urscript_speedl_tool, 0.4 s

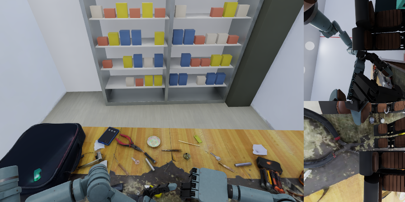R 158 642 207, 3 100 4, 77 1 -64, 29, tips -73 -77 105, -75 -113 112, -53 -126 111, -14 -81 61, 5 -92 52. L 96 575 173, 79 -61 11, 58 66 -48, 147, tips -82 47 121, -117 208 89, -93 223 82, -12 82 61, 8 92 53. Base. Camera 664, 0 61 79, 100 0 0

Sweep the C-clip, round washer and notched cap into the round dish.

speedl(in_tool([-0.011, -0.001, 0.017, 0.00, -0.05, -0.29]), a=5) # right
rq_move(203) # right
set_thumb([0.000, 0.000, 0.000]) # right
set_index([0.000, 0.000, 0.000]) # right
set_middle([0.000, 0.000, 0.000]) # right
set_ring([0.000, 0.000, 0.000]) # right
set_little([0.000, 0.000, 0.000]) # right
speedl(in_tool([-0.001, -0.001, 0.000, 0.00, 0.00, 0.00]), a=5) # left
rq_move(1) # left
set_thumb([0.000, 0.000, 0.000]) # left
set_index([-0.001, 0.002, -0.002]) # left
set_middle([0.000, 0.000, 0.000]) # left
set_ring([0.000, 0.000, 0.000]) # left
set_little([0.000, 0.000, 0.000]) # left
set_base([0.000, 0.000, -0.011])
